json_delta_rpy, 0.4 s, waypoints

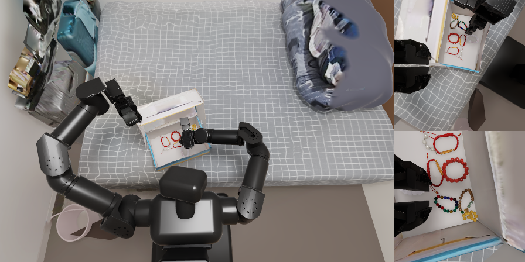R 421 10 102, 27 3 -96, 15 -99 1, 20. L 423 259 425, -10 -4 -99, -49 87 2, 4. Camera 7 -39 1360, 36 -1 -93, -2 -100 0

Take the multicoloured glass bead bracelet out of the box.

{"right": {"position": {"x": 28.9, "y": -0.3, "z": 1.1}, "rotation": {"roll": 0.7, "pitch": -2.4, "yaw": -4.0}, "grip": 0.21}, "left": {"position": {"x": 0.1, "y": -0.1, "z": 0.1}, "grip": 0.00}}
